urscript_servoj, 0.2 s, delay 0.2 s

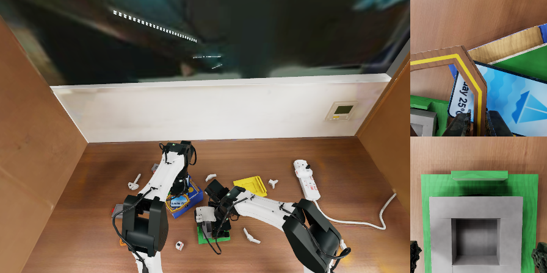R joints 45 110 73 -40 -15 -50, 248 62 51, -4 34 -94, 99 12 0, 88. L joints -13 111 98 -83 -11 -117, 338 210 147, -7 20 -98, 97 25 -2, 8. Camera -49 68 882, 69 2 -72, 0 -100 -3
servoj([0.7776, 1.9258, 1.2711, -0.6917, -0.2628, -0.8741]) # right
rq_move(0) # right
servoj([-0.2246, 1.9374, 1.7067, -1.4572, -0.1878, -2.0421]) # left
rq_move(231) # left

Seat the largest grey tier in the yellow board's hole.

servoj([0.7845, 1.9504, 1.2490, -0.6450, -0.2592, -0.8654]) # right
rq_move(255) # left
